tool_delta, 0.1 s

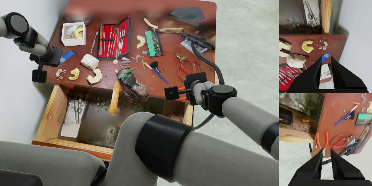R 163 665 305, -7 91 41, -15 -42 90, 21. L -371 663 426, -16 98 15, -98 -18 11, 26. Camera 747, -3 92 40, 100 4 0

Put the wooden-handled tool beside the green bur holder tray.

R501501501500501500499 L500500500500500500501
